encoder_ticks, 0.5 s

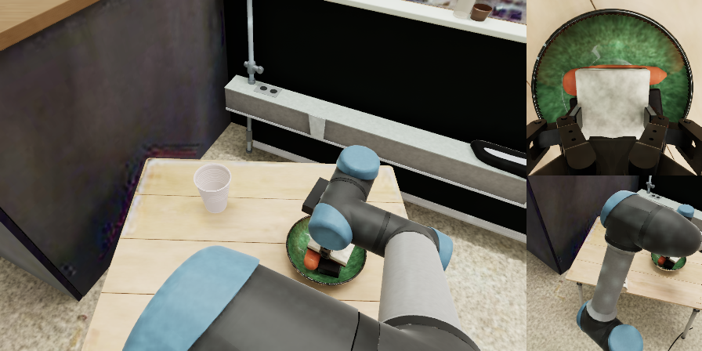R joints -210 -66 103 -126 -90 -88, 575 -177 76, -1 0 -100, 84 -54 -1, 62. Camera 145 27 822, 66 -4 -75, -4 -100 2
-341,1292,3214,616,1024,1051,62

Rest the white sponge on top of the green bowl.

-342,1297,3219,605,1024,1051,85
